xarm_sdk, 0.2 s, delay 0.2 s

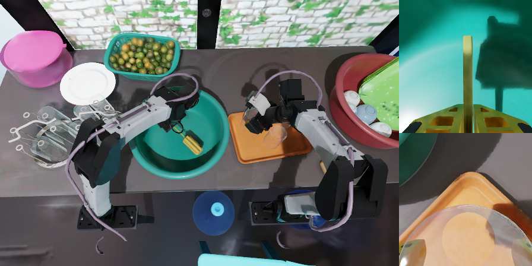R 334 -230 113, 34 46 -82, 79 -61 -1, 61. L 351 98 73, 30 26 -92, 68 -73 1, 5. Camera -24 -17 823, 39 -1 -92, -3 -100 0
right.set_servo_cartesian([333.9, -229.5, 113.3, -179.4, -34.9, 52.1])
right.set_gripper_position(555)
left.set_servo_cartesian([350.7, 97.8, 72.7, 179.2, -23.3, 43.5])
left.set_gripper_position(44)

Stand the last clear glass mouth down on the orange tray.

right.set_servo_cartesian([336.7, -232.0, 87.0, -179.3, -34.6, 52.3])
right.set_gripper_position(184)
left.set_servo_cartesian([344.3, 101.8, 35.9, 180.9, -25.0, 42.8])
left.set_gripper_position(0)
